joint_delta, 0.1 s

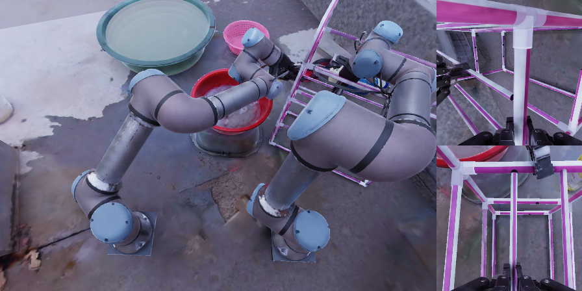R joints 56 -81 95 -100 -83 84, 532 -471 382, 0 13 -99, 89 -46 -6, 8. L joints 45 -38 56 -148 -126 -40, 636 -357 371, -4 -79 -61, 29 58 -76, 16. Camera -123 -11 1128, 48 0 -88, 3 -100 2

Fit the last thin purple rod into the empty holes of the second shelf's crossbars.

R502501500499500503492 L500500499502500500484
